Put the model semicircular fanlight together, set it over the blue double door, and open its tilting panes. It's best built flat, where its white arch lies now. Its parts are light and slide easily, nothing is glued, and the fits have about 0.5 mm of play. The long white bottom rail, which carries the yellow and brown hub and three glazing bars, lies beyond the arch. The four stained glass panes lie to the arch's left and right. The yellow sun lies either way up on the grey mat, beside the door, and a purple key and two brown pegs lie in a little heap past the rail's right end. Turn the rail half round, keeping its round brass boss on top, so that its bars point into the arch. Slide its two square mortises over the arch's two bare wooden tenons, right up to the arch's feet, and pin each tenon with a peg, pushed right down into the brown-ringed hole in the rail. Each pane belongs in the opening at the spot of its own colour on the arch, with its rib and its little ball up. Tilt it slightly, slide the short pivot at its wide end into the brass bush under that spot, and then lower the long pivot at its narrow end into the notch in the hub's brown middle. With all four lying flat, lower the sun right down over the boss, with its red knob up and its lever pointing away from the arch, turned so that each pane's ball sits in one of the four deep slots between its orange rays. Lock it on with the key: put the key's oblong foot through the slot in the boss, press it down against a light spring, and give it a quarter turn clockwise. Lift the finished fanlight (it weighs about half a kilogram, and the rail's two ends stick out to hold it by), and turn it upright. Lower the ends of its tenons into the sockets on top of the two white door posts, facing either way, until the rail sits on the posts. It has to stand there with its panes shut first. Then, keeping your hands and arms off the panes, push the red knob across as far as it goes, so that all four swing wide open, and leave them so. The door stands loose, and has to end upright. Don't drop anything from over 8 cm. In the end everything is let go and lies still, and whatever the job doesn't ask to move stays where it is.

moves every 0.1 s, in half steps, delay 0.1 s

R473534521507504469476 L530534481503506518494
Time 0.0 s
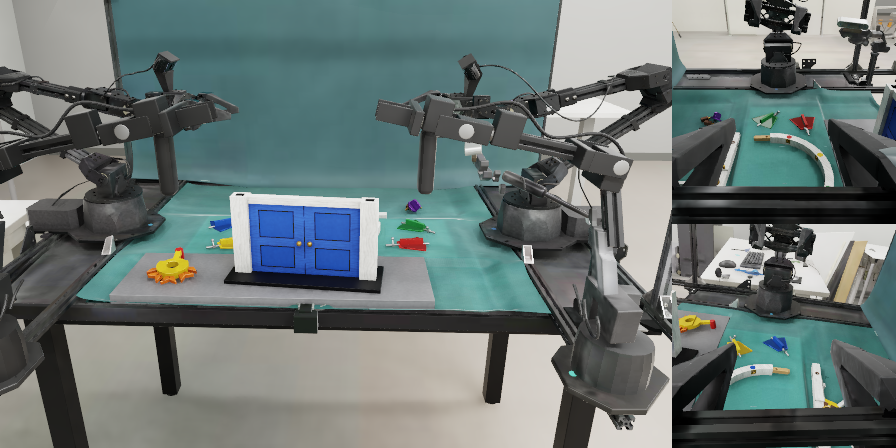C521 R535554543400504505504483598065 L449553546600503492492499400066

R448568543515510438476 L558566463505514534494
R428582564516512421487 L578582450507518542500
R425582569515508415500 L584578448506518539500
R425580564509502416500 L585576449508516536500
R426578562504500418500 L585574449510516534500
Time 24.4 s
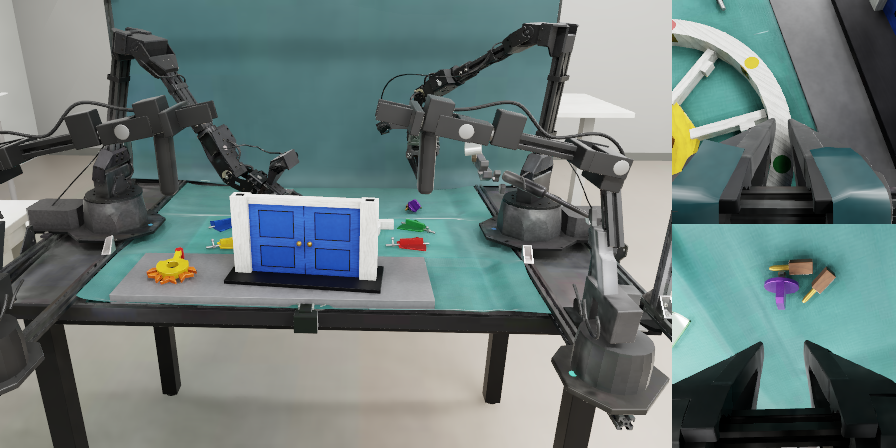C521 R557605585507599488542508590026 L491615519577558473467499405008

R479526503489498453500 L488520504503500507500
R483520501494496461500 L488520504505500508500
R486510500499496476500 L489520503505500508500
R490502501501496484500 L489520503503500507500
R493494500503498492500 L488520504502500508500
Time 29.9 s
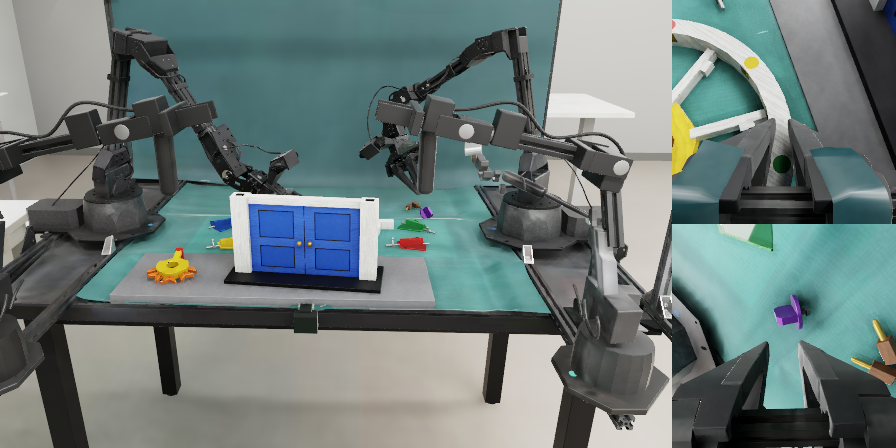C521 R555609576537583458452556568018 L491615519577558473467499405007

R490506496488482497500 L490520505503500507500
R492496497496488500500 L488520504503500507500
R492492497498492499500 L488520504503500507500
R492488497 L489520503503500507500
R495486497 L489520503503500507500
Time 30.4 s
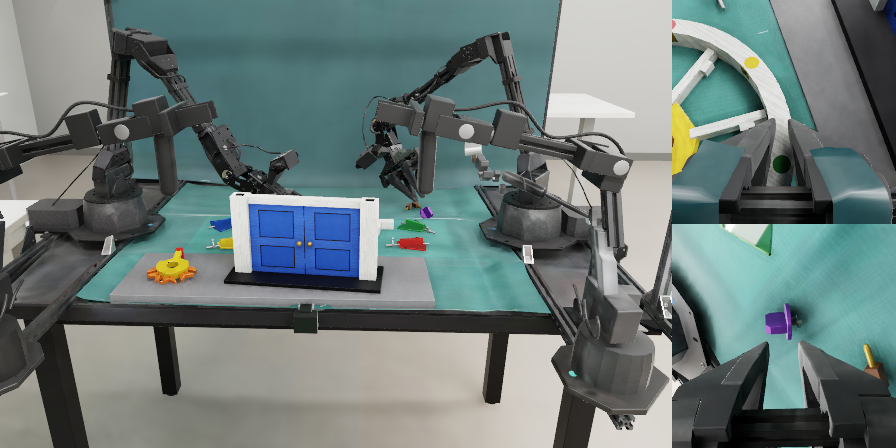C521 R554613577543578455448562559018 L491615519577558473468499405007

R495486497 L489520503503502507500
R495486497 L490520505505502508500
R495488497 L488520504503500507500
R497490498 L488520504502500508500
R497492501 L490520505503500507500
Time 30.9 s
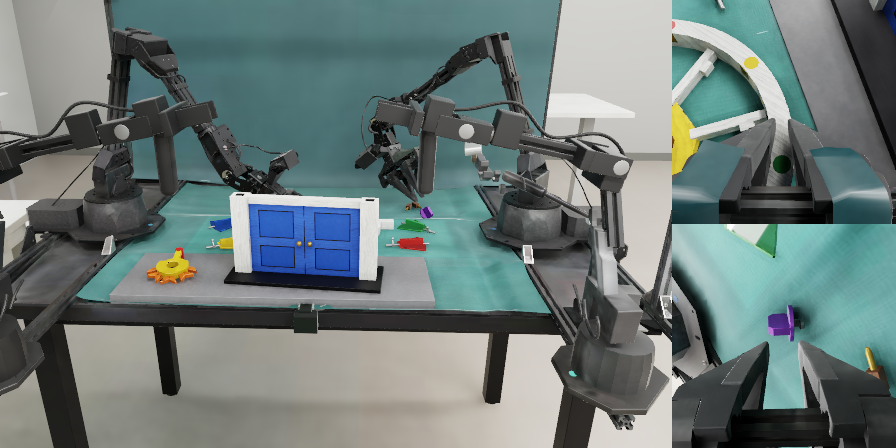C521 R554612576544578456447562557018 L491615519577558473467499406007

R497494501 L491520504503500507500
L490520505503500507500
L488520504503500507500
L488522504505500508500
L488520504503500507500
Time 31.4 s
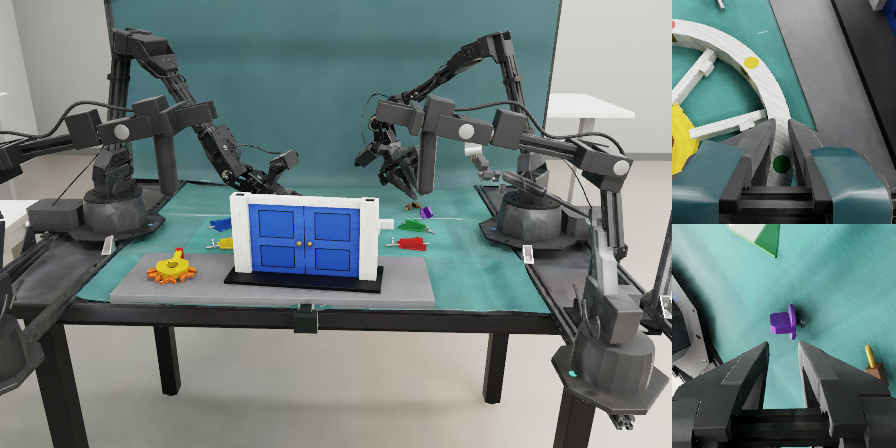C521 R554611576544579456446562558018 L491615519577558473467499406007

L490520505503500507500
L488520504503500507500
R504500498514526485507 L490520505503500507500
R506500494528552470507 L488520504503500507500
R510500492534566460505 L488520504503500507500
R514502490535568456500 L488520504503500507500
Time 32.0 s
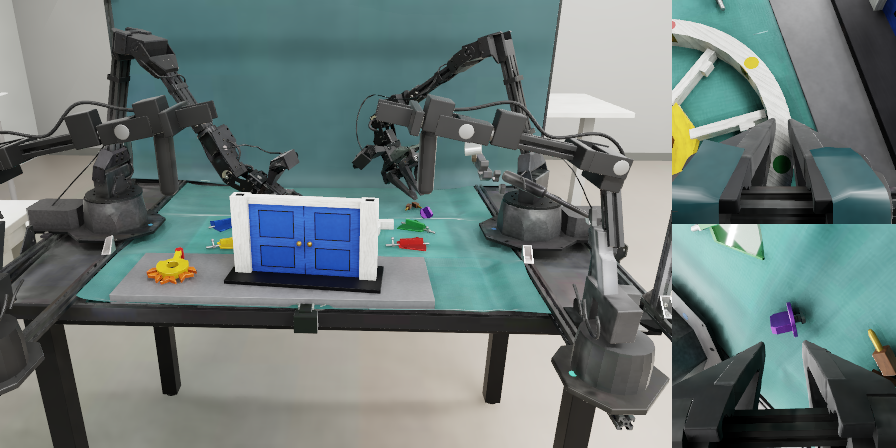C521 R554611576544579456467559574024 L491615519577558473467499406007

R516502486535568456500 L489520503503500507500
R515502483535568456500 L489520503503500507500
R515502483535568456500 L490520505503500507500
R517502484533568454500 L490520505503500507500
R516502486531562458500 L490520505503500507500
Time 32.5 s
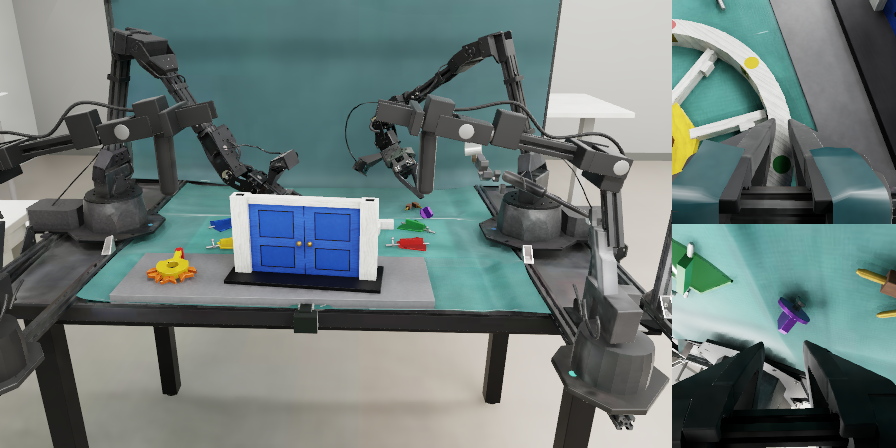C521 R556610574545576454537531588025 L491615519577558473467499405007

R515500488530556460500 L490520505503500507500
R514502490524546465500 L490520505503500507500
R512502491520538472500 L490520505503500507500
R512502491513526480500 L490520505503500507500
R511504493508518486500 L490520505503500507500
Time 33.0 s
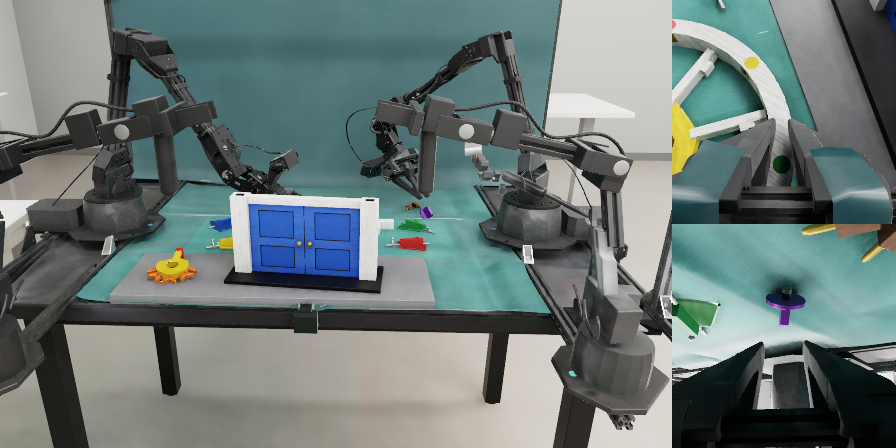C521 R557610573546575452568505573025 L491615519577558473467499405007

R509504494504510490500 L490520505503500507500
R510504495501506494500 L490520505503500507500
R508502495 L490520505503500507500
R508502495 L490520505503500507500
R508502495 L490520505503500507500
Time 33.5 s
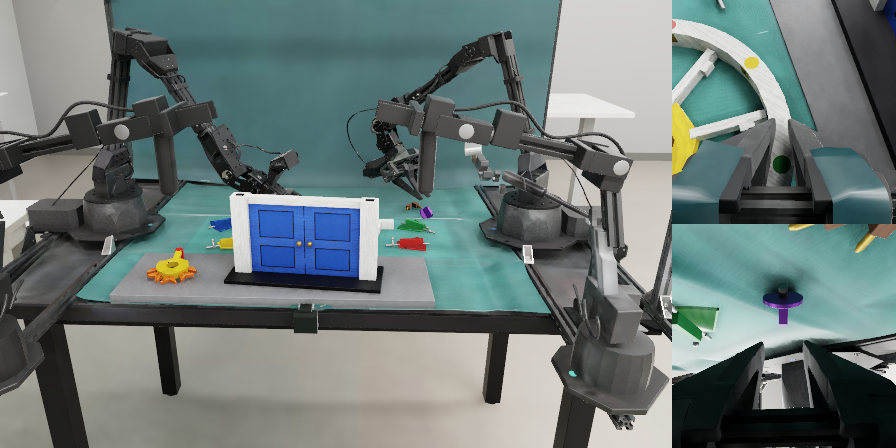C521 R557610573546574452572500570025 L491615519577558473467499405007

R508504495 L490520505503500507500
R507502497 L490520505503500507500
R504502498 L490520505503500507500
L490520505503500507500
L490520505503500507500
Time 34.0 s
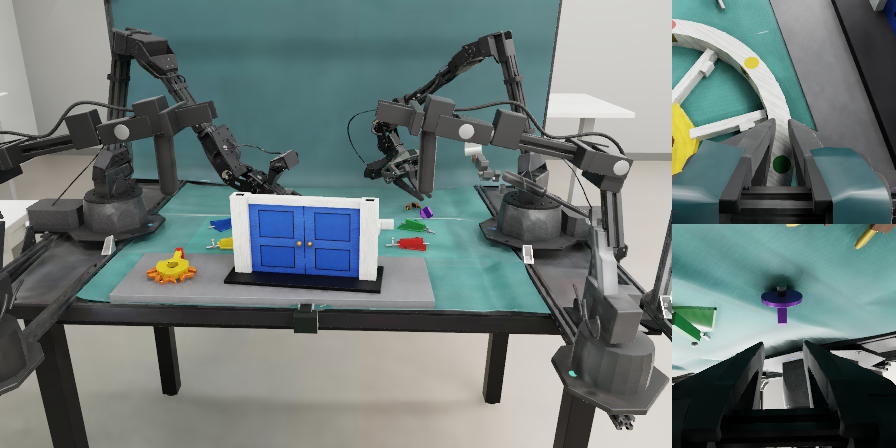C521 R558610572547574451572499569025 L491615519577558473467499405007

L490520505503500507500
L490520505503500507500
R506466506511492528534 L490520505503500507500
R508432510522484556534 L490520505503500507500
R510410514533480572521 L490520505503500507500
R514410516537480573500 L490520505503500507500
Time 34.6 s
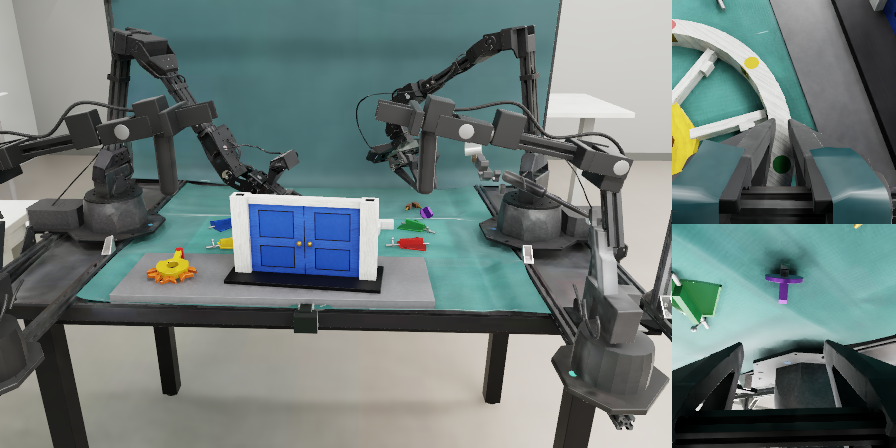C521 R559603572533586461567508574057 L491615519577558473467499405007

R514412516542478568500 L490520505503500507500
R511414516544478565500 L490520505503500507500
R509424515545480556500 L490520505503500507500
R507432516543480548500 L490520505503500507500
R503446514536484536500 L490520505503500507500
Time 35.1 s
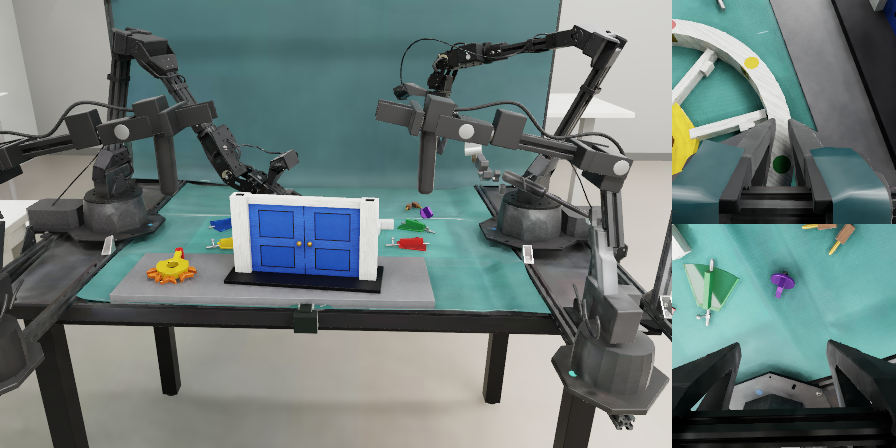C521 R562582575488599495546510588059 L491615519577558473467499405007

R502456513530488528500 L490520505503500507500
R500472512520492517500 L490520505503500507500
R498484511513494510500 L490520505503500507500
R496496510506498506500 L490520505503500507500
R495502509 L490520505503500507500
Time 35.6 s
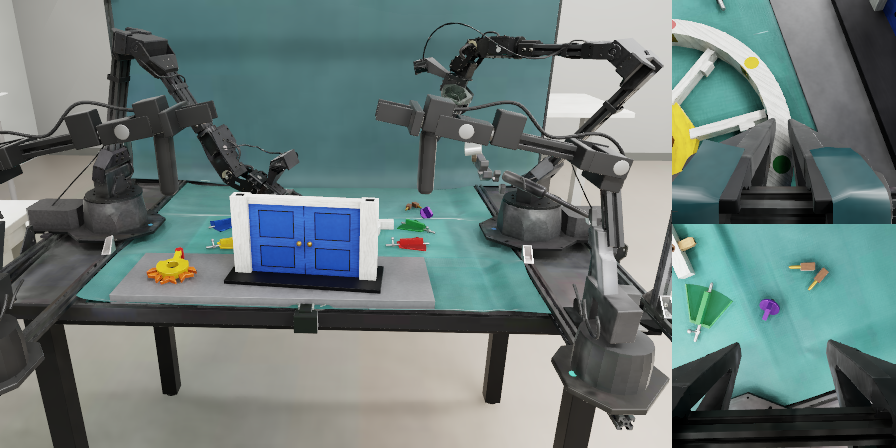C521 R564573575470594513538499593059 L491615519577558473467499405007

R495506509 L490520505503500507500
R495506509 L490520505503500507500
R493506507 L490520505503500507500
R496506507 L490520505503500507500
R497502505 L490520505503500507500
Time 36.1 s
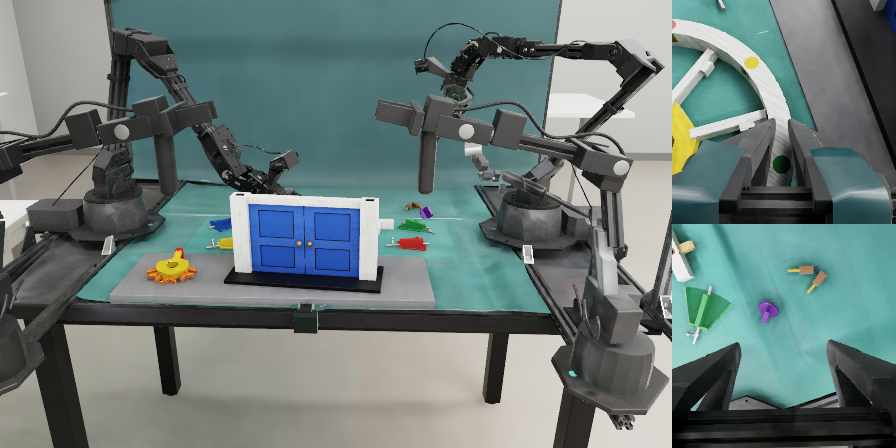C521 R563574576470594513538500593059 L491615519577558473467499405007

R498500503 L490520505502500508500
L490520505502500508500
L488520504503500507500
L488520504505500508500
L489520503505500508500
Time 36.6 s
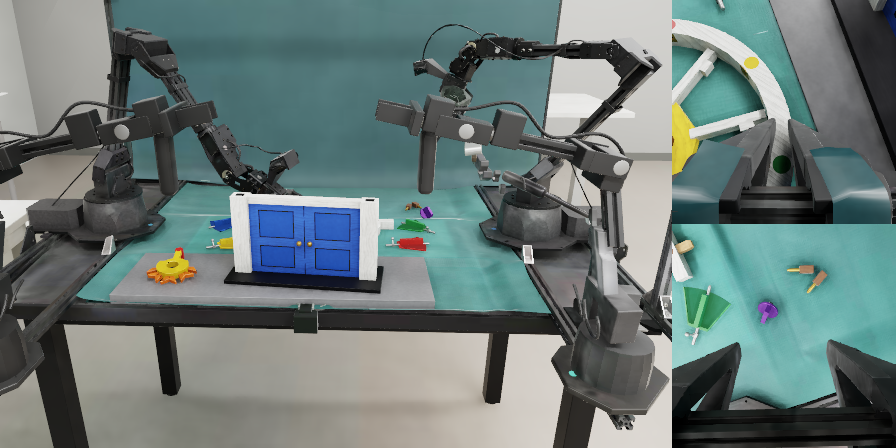C521 R563574576470595512538500593059 L491615519577558473467499405007

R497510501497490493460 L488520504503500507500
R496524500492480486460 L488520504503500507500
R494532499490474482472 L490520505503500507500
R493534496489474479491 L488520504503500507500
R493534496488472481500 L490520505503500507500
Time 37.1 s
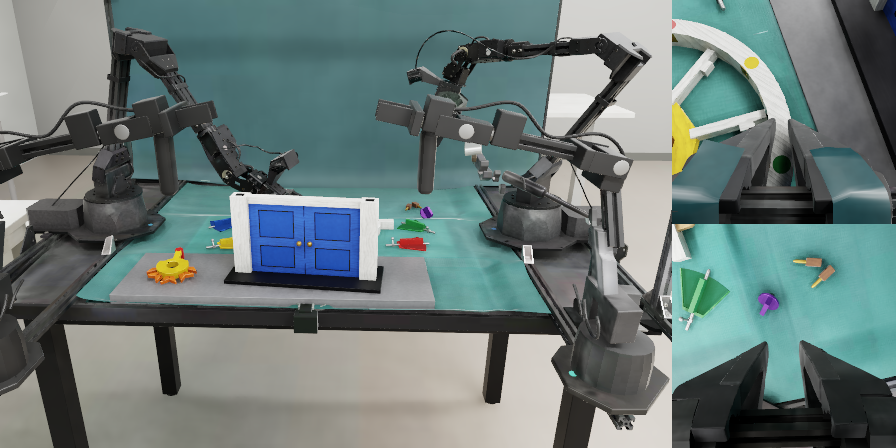C521 R563579577477597505527501596019 L491615519577558473467499405007

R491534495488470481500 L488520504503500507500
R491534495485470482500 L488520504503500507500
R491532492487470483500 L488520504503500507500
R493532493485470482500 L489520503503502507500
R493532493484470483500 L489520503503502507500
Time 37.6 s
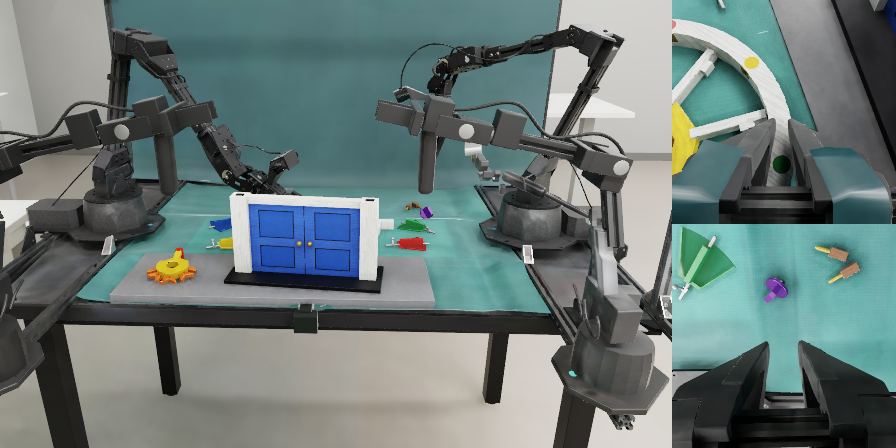C521 R561587577492599492507509599018 L491615519577558473467499405007

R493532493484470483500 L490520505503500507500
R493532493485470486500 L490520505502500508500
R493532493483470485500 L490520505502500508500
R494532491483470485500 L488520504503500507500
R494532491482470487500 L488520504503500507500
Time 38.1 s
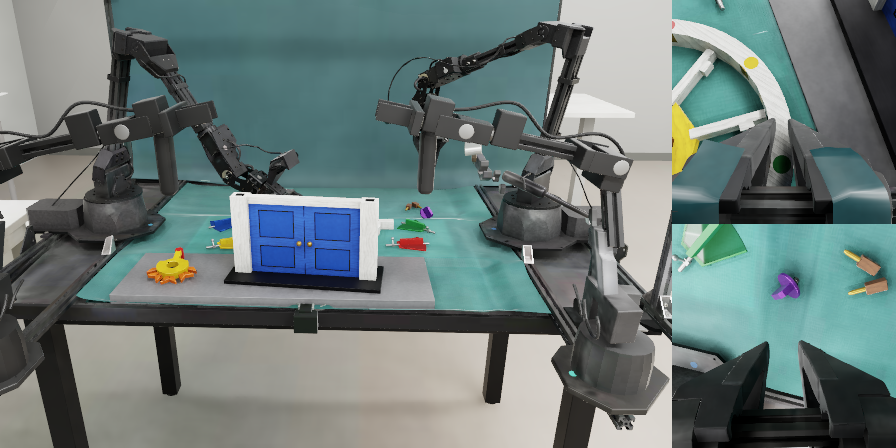C521 R560596576507598479487522597018 L491615519577558472467499406007

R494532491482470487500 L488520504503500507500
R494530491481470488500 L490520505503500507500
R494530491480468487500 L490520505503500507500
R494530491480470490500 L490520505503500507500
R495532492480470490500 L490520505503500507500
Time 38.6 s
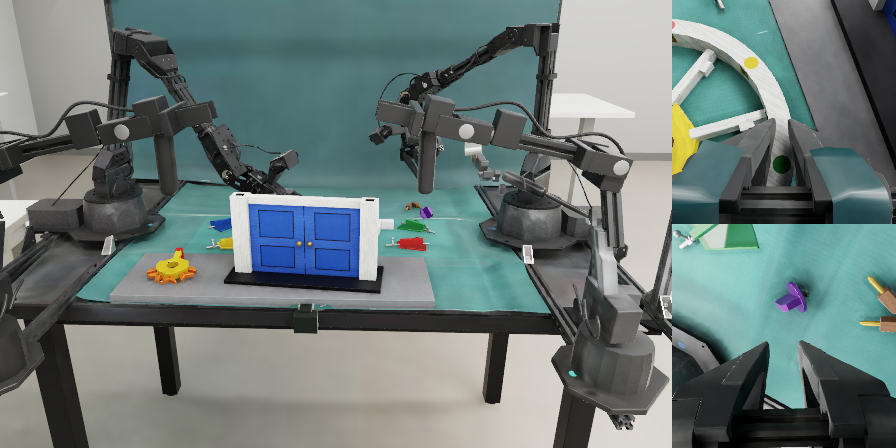C521 R558604576521592468469537588018 L491615519577558472467499406007

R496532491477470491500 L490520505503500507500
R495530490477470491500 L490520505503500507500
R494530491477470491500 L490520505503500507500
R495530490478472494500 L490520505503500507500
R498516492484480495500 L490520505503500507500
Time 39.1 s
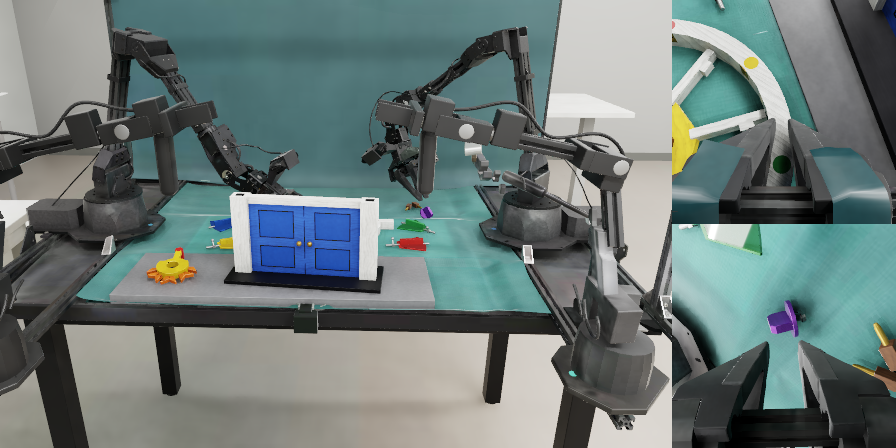C521 R556613576535585459455553572018 L491615519577558472467499406007

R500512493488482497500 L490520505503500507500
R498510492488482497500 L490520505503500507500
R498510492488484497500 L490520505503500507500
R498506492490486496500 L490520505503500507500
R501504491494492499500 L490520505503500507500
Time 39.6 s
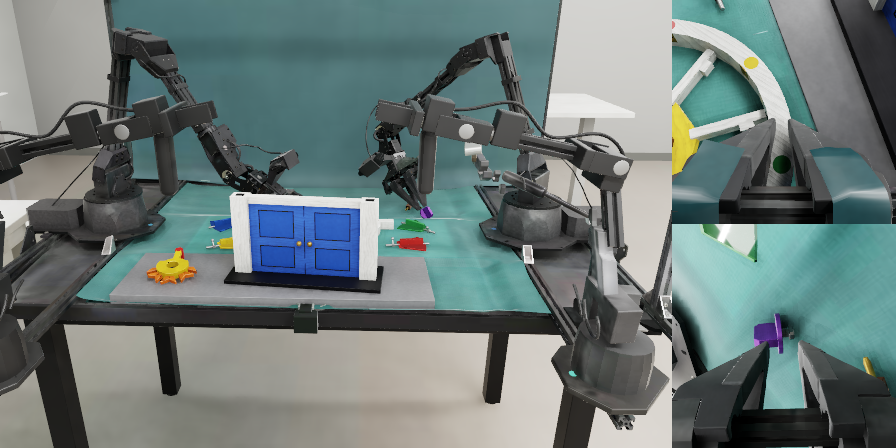C521 R555618575542579455448561560018 L491615519577558472467499406007

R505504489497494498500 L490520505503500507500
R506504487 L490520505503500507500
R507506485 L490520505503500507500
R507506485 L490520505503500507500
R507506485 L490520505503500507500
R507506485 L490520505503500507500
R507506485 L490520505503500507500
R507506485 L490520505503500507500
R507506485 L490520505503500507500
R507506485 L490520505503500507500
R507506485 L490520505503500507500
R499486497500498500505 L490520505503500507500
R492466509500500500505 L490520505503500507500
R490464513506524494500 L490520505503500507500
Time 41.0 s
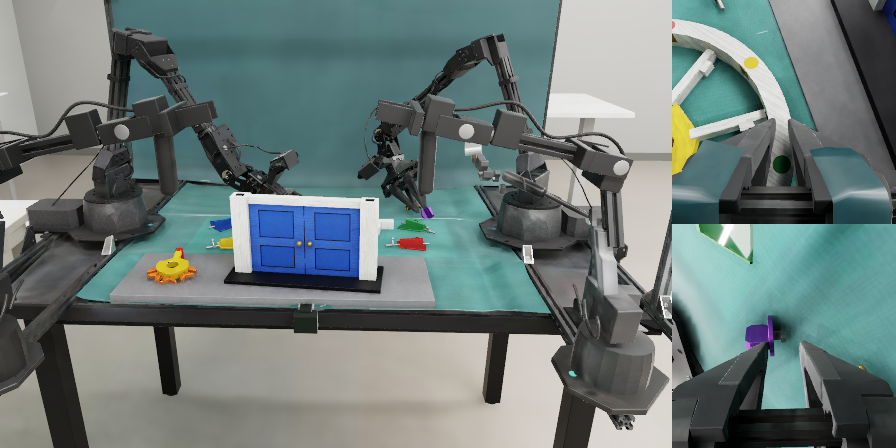C521 R555619576542579455448562559021 L491615519577558472467499406007

R489466514515550488500 L490520505503500507500
R493472515519572484500 L490520505503498507500
R492474514520580482500 L490520505503500507500
R493474512519584481500 L490520505503500507500
R491476511519586481500 L490520505502500508500
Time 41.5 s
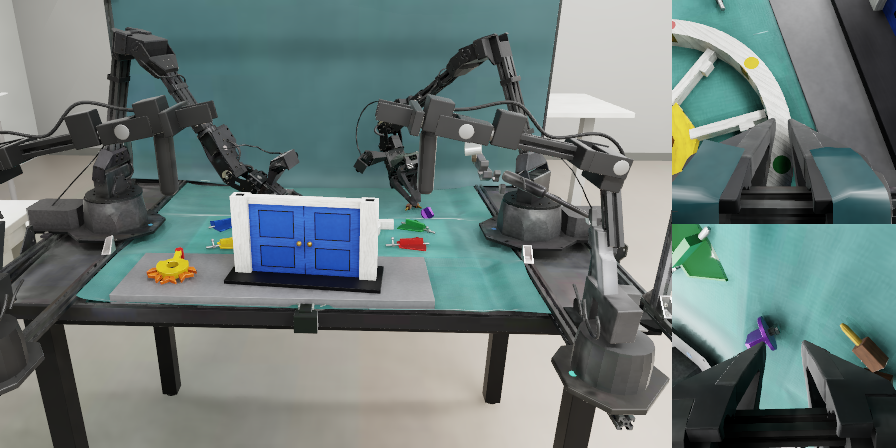C521 R553616579530580447490558581023 L491615519577558473467499406007

R492478509514586478500 L489520503503500507500
R494478506509586477500 L488522504505500508500
R495478504506586475500 L488522504505500508500
R496478507504586474500 L488520504503500507500
R497478505500586474500 L488520504502500508500
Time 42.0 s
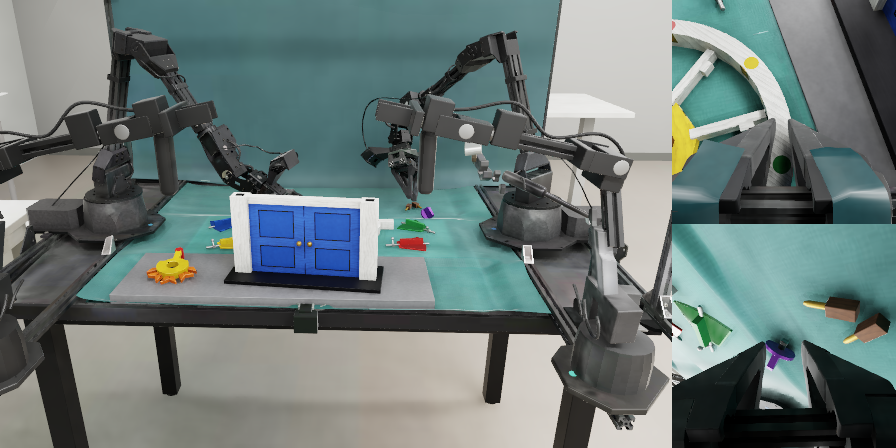C521 R550614582508581442556545569023 L491615519577558473467499406007

R495478504497586475500 L490520505502500508500
R494478506494586472500 L490520505503500507500
R494480506492586471500 L488520504503500507500
R497480505487584471500 L488522504502500508500
R496478507485584472500 L490520505503500507500
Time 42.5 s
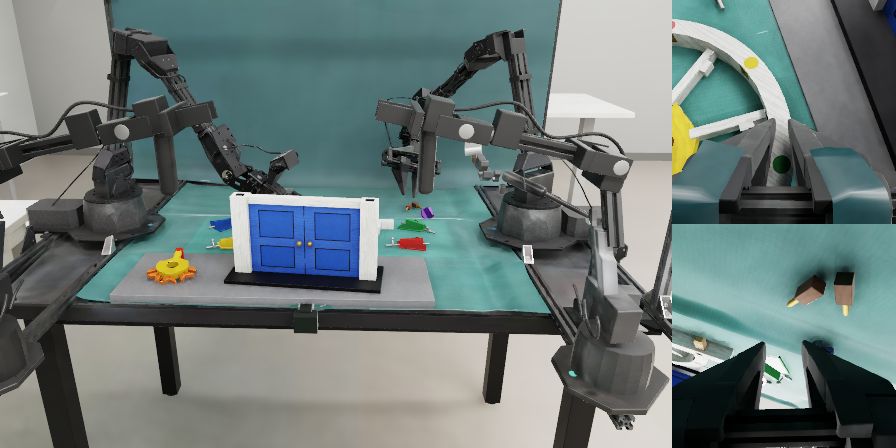C521 R549613585486579440596527512023 L491615519577558473467499406007

R497478505482578475500 L490520505503500507500
R495480504484572476500 L490520505503500507500
R496482502485558482500 L490520505505500508500
R498482499486548484500 L490520505503500507500
R502484497490534489500 L488520504503500507500
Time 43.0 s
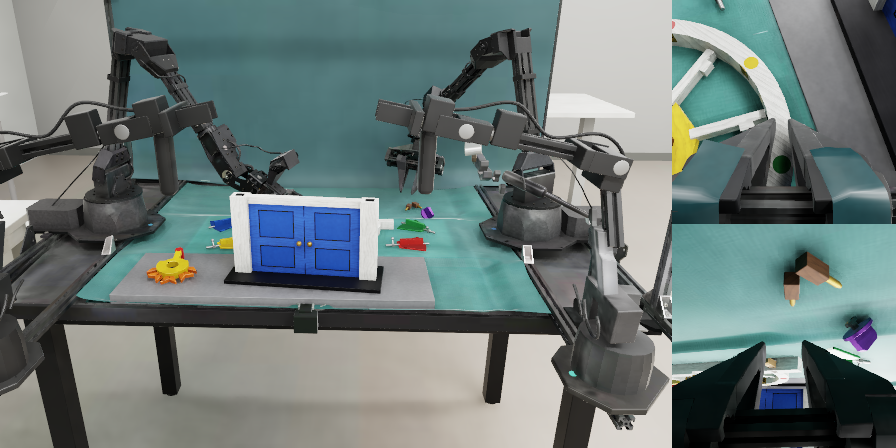C521 R547612588468576443590505456023 L491615519577558473467499406007

R502484497494522494500 L488522504505500508500
R503484492498510499500 L488520504503500507500
R504486490 L490520505503500507500
R505486491 L490520505503500507500
R505486491 L490520505503500507500
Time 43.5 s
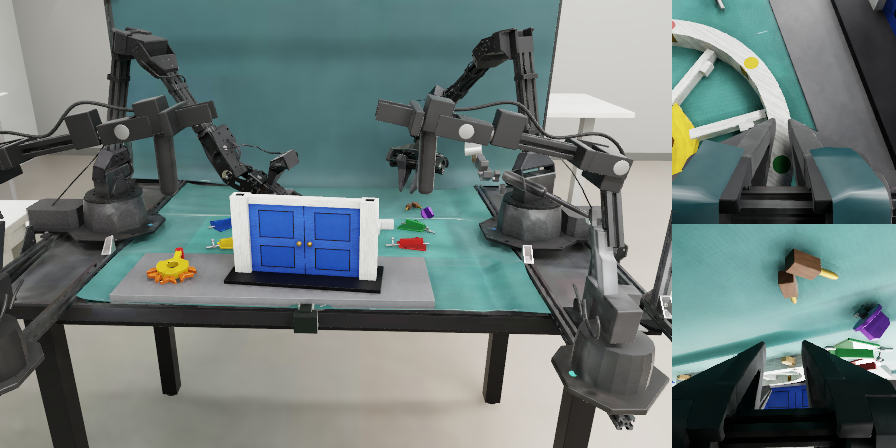C521 R546611588464575445584500445023 L491615519577558473467499406007

R505486491 L490520505502500508500
R503490492 L490520505502500508500
R502494497 L488520504503500507500
R501496498 L488520504503500507500
L488520504503500507500
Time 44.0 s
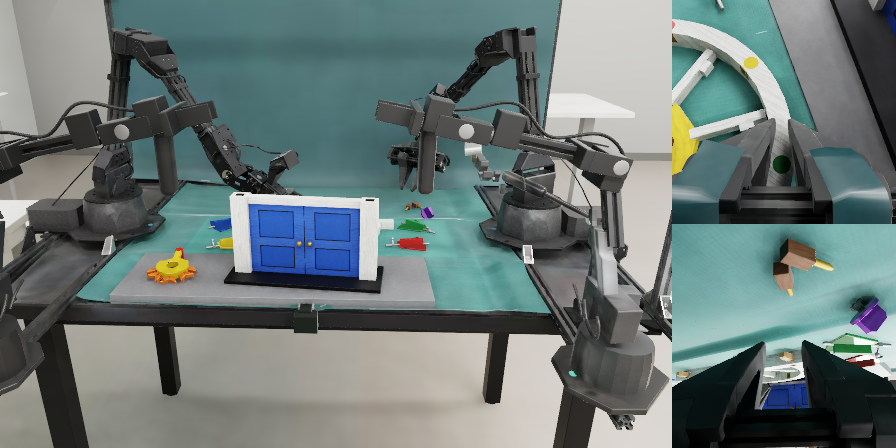C521 R547610587464575445583500445023 L491615519577558472467499406007

L490520505503500507500
L490520505503500507500
L490520505503500507500
R500524500 L490520505503500507500
R500544500 L490520505503500507500
R500542500 L490520505503500507500
R499544497499498497500 L490520505503500507500
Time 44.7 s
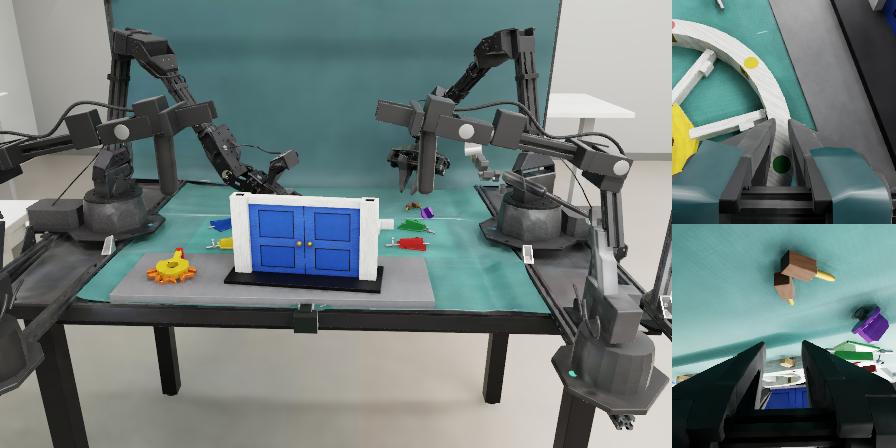C521 R547613588463576446583501445023 L491615519577558472467499406007

R499544497 L490520505503500507500
R499540494 L490520505503500507500
R500536496 L490520505503500507500
R499532494 L490520505503500507500
R499524494 L490520505503500507500
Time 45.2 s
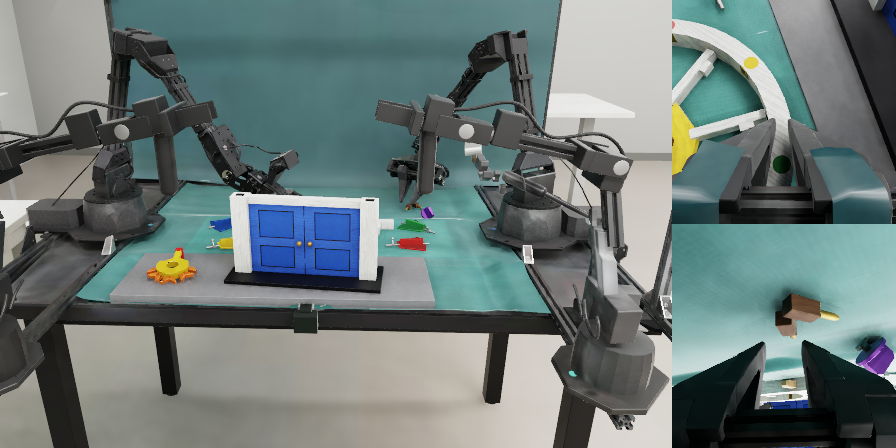C521 R547620588464576446583500445023 L491615519577558472467499406007

R500516496499498497500 L490520505503500507500
R506512499502498497500 L490520505503498507500
R506512501503498495500 L490520505503498507500
R506510501503498495500 L490520505503500507500
R505508503506498494500 L490520505503500507500
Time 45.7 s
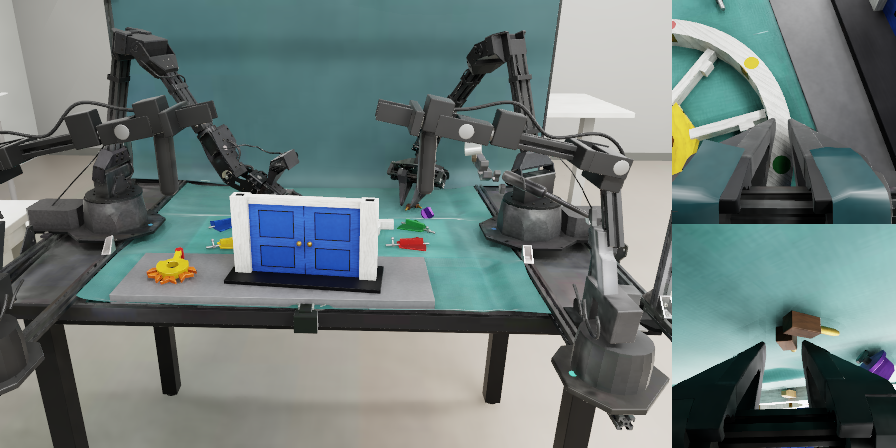C521 R548621589465578448583500445023 L491615519577558473467499405007

R504506505506498494500 L490520505503500507500
R506504506505498496500 L488520504503500507500
R506502506507498497500 L490520505502500508500
R502500504506498499500 L490520505503500507500
L490520505503500507500
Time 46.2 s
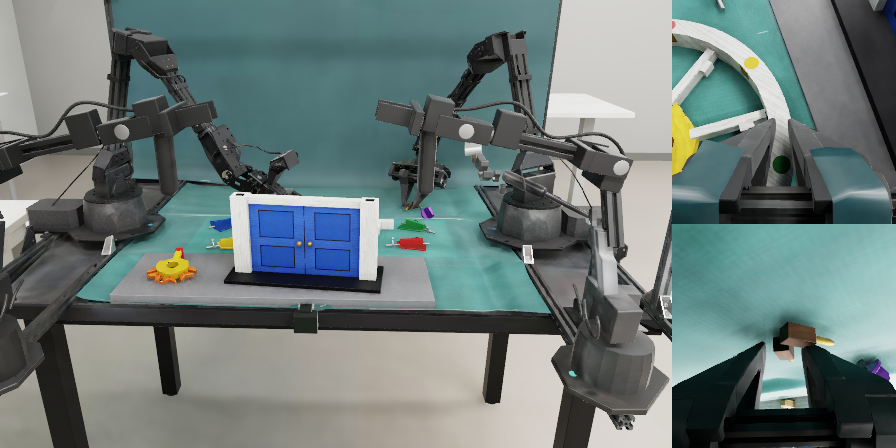C521 R549622590468581451583499445023 L491615519577558473467499406007

L488522504505500508500
L490520505503500507500
L490520505503500507500
L490520505503500507500
L489520503503500507500
L490520505503500507500
R500502500500498500476 L490520505503500507500
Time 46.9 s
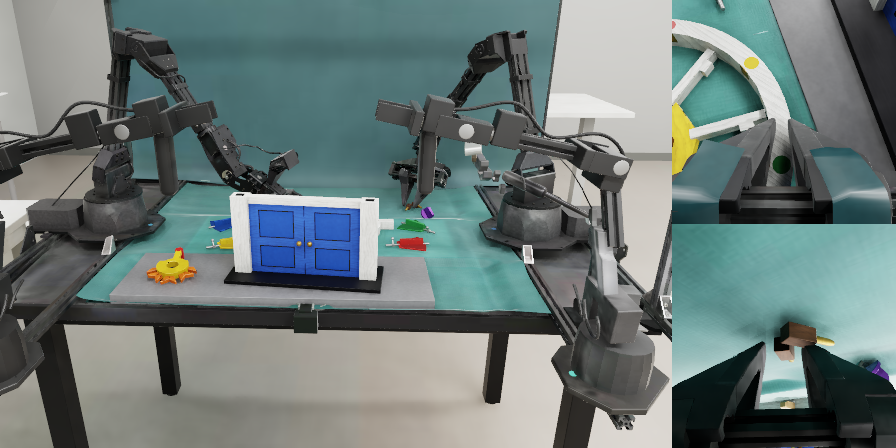C521 R549622591468581451583500445023 L491615519577558473467499405007

R498502499498498499476 L490520505503500507500
R498500499500500500489 L490520505502500508500
R498500499500500500490 L490520505503500507500
R497500501500500500490 L488520504505500508500
R498500499500500500490 L488520504503500507500
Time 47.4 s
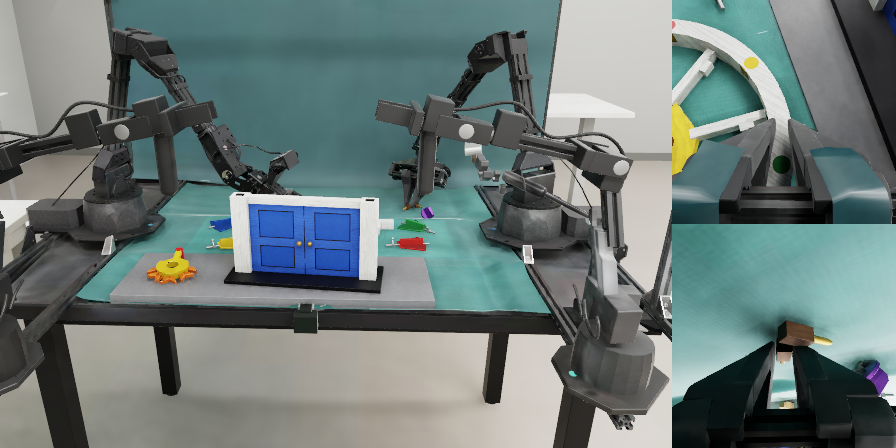C521 R549622591468581451584500445010 L491615519577558473467499406007

R497500501 L488520504503500507500
L490520505503500507500
L490520505503500507500
L490520505503500507500
R501468503 L490520505503500507500
R502438504 L490520505503500507500
R501398506 L490520505503500507500
R500376507 L490520505503500507500
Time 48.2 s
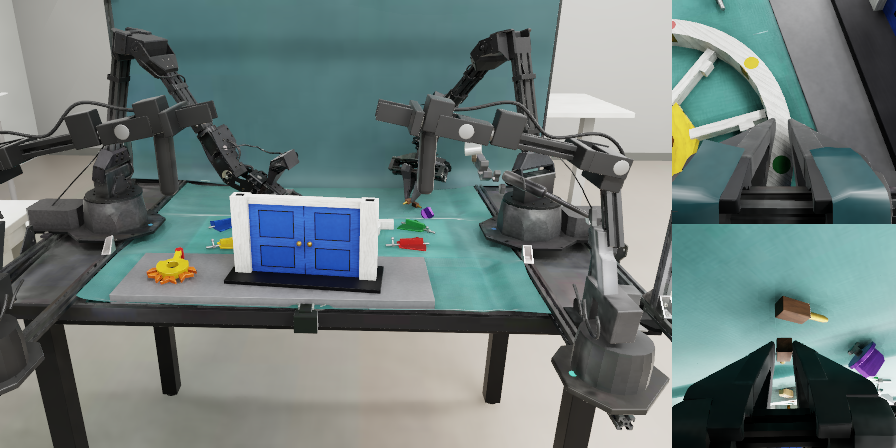C521 R549616590468581450583499445010 L491615519577558473467499405007

R497402498524484499490 L490520505503500507500
R492438486545470495490 L490520505503500507500
R482472475565454493490 L490520505503500507500
R479490466574446491490 L490520505503500507500
R482500465575442497490 L490520505503500507500
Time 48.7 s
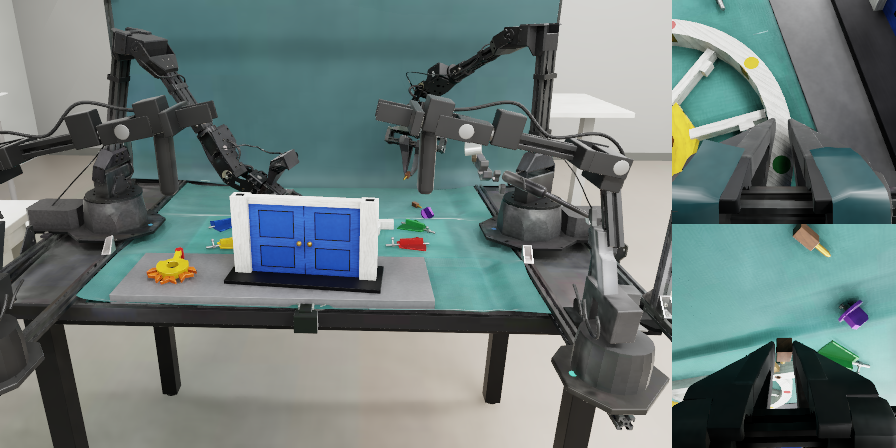C521 R547600587478593470592510463010 L491615519577558473467499405007

R482502465574438501490 L490520505503500507500
R482502468571436506490 L490520505503500507500
R479500469569432510491 L490520505503500507500
R478500467566430515491 L490520505503500507500
R474500465564428518491 L490520505503500507500
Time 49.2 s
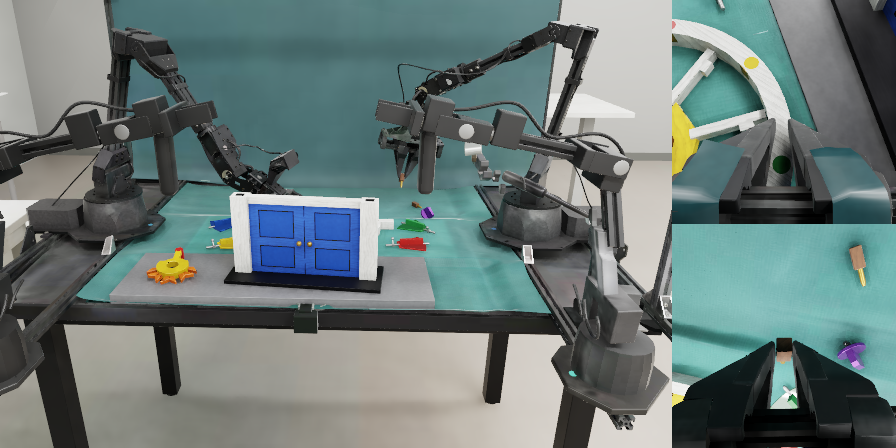C521 R542599578477596514596520518010 L491615519577558473467499405007

R470500461559426522491 L490520505503500507500
R468502457556422523491 L490520505503500507500
R467502451551420524491 L490520505503500507500
R465500446548418525491 L490520505503500507500
R465502438541414525491 L490520505503500507500
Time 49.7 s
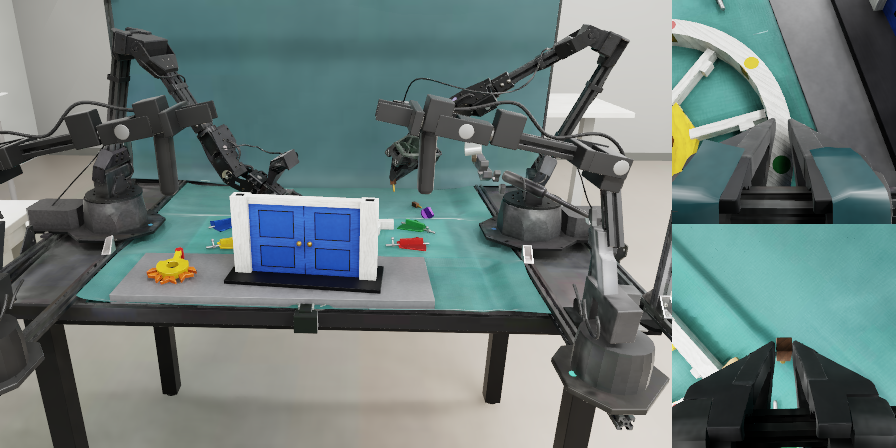C521 R535598568442575532561514578010 L491615519577558473467499405007

R463504430536410525491 L490520505503500507500
R464500440525422520491 L490520505503500507500
R477506453512442512491 L490520505503500507500
R479514447510430506491 L490520505503500507500
R480526445510430504491 L490520505503500507500
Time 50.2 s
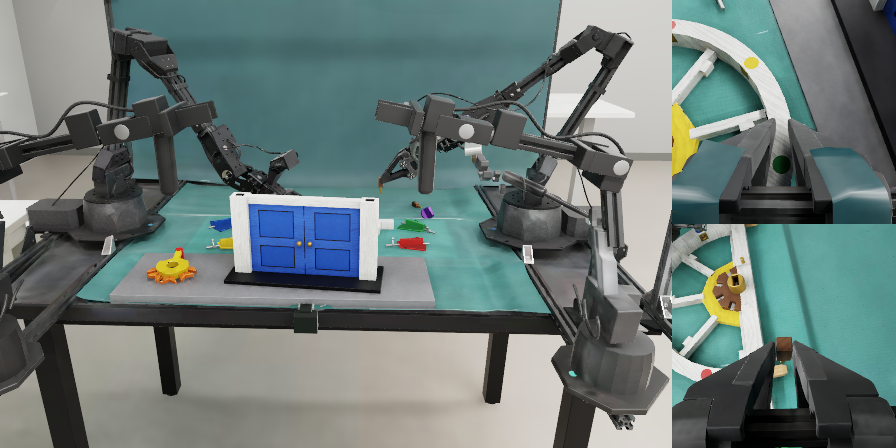C521 R528595557420560509513504599010 L491615519577558473467499405007

R482534453504440505491 L490520505503500507500
R485538474501466503491 L490520505503500507500
R491540492497488501491 L490520505503500507500
R494534501 L490520505503500507500
R500528504 L490520505503500507500
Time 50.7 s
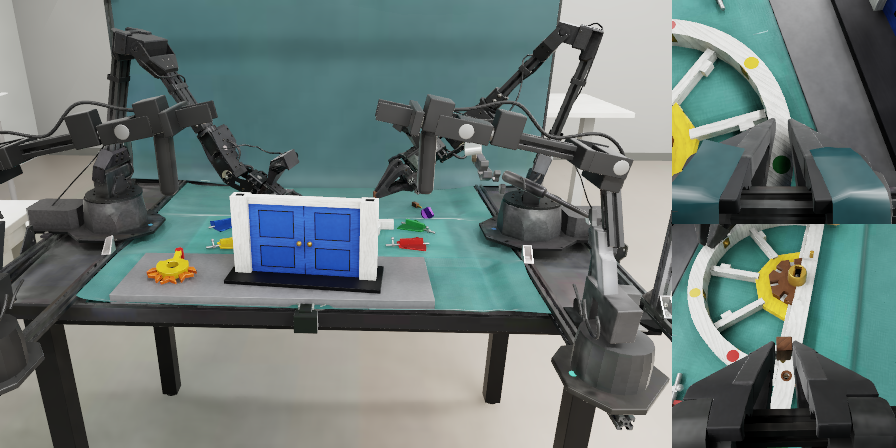C521 R524602549420558486481498598010 L491615519577558473467499405007

R503522502 L490520505503500507500
R506518501 L490520505503500507500
R504514500 L490520505503500507500
R504514500 L490520505503500507500
R506514501 L490520505503500507500
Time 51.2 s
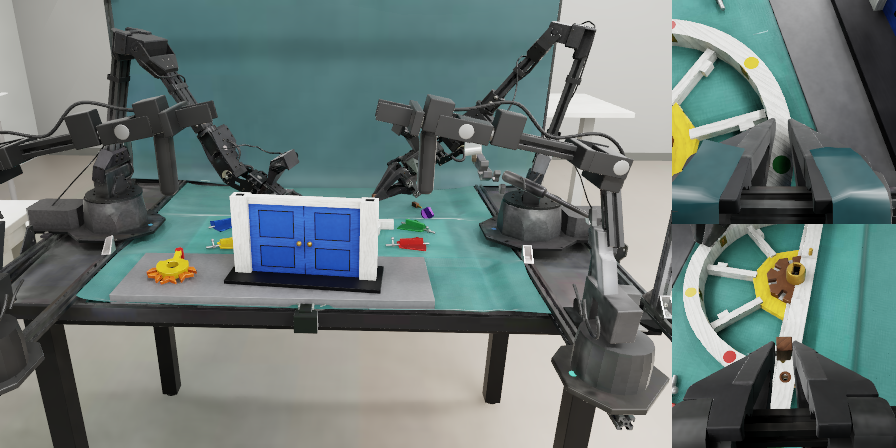C521 R524604549420558485482499598010 L491615519577558473467499405007

R504510500 L490520505503500507500
R502506501 L490520505503500507500
L490520505503500507500
L490520505503500507500
L490520505503500507500
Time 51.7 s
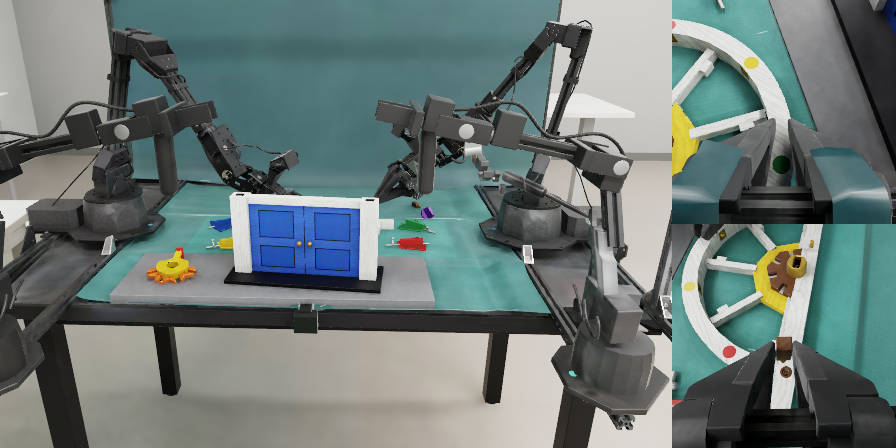C521 R524605550420558485482500598010 L491615519577558473467499405007

L490520505503500507500
R503506499 L490520505503500507500
R503512502 L490520505503500507500
R503514502499500497491 L490520505503500507500
R503514502 L490520505503500507500
R503514502 L490520505503500507500
R501512503501500498491 L490520505503500507500
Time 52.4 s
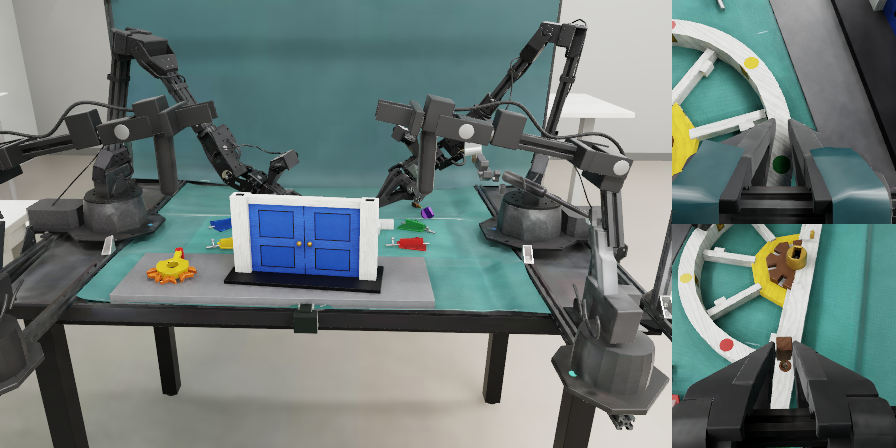C521 R525607550421559485481500598010 L491615519577558473467499405007

R502508501 L490520505503500507500
L490520505503500507500
L490520505503500507500
L490520505503500507500
L490520505503500507500
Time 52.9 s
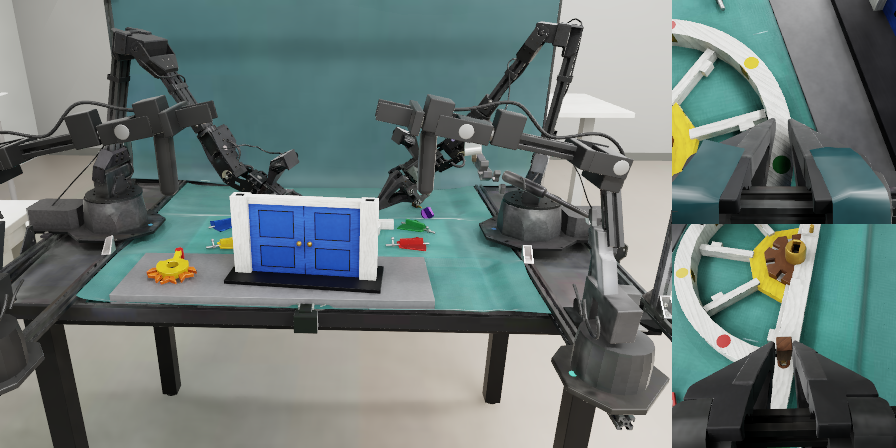C521 R525609550421560485482500598010 L491615519577558473467499405007

L490520505503500507500
L490520505503500507500
L490520505503500507500
L490520505503500507500
L490520505503500507500
L490520505503500507500
R498502499 L490520505503500507500
R500502500 L490520505503500507500
R500504500 L490520505503500507500
R501506498499500497491 L490520505503500507500
R502508497 L490520505503500507500
R502510497 L490520505503500507500
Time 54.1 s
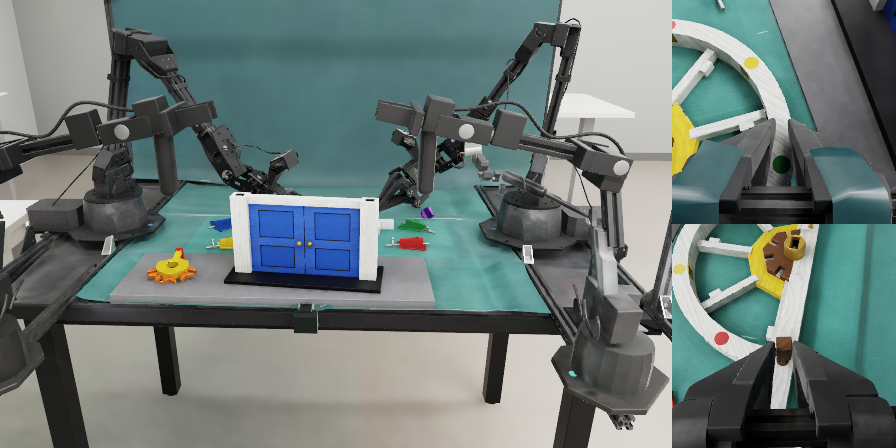C521 R525610550422560486482500598009 L491615519577558473467499405007

R502514497 L490520505503500507500
R502518497 L490520505503500507500
R502520497 L490520505503500507500
R502514497 L490520505503500507500
R501514498 L490520505503500507500
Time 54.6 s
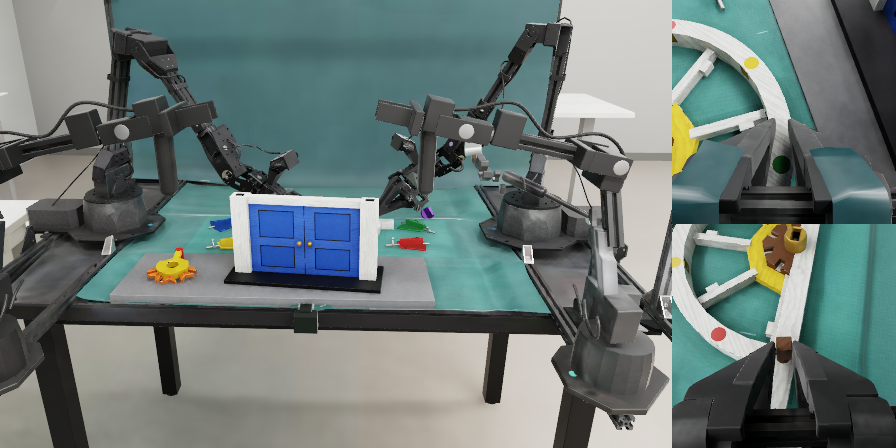C521 R525612550422561486482500598009 L491615519577558473467499405007

R501516498 L490520505503500507500
R501512498 L490520505503500507500
R504508498 L490520505503500507500
R500500500500500500491 L490520505502500508500
L490520505503500507500
